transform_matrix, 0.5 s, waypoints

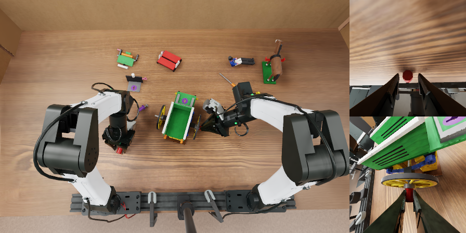R 261 -85 62, -12 79 -60, 83 -25 -50, 16. L 193 239 18, -49 15 -86, -27 -96 -1, 39. Camera 59 26 791, 32 0 -95, -2 -100 0
right matrix: 0.545 0.831 -0.115 0.261 0.552 -0.252 0.795 -0.085 0.631 -0.496 -0.596 0.062; gripper: 0.016
left matrix: 0.830 -0.271 -0.488 0.193 -0.228 -0.962 0.148 0.239 -0.510 -0.011 -0.860 0.018; gripper: 0.039

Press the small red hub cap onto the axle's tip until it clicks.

right matrix: 0.535 0.837 -0.115 0.262 0.557 -0.248 0.792 -0.085 0.635 -0.488 -0.599 0.062; gripper: 0.000
left matrix: 0.833 -0.268 -0.484 0.194 -0.226 -0.963 0.144 0.240 -0.505 -0.010 -0.863 0.017; gripper: 0.038
